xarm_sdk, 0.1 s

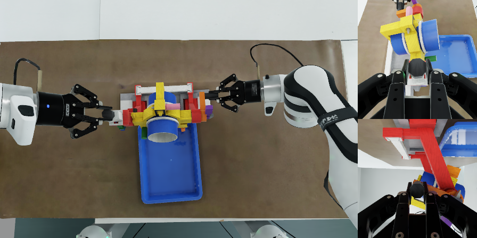R 625 -119 172, 1 91 -42, -100 -1 -4, 22. L 537 202 329, 2 -70 -71, -100 -4 1, 29. Camera 459 2 858, 12 0 -99, -1 -100 0
right.set_servo_cartesian([624.6, -118.9, 171.9, -174.9, 65.2, -84.7])
right.set_gripper_position(218)
left.set_servo_cartesian([537.4, 201.5, 328.7, 179.0, -44.7, -86.9])
left.set_gripper_position(285)

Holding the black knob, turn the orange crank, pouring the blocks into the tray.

right.set_servo_cartesian([632.0, -114.8, 192.4, -180.6, 65.0, -88.0])
right.set_gripper_position(0)
left.set_gripper_position(0)
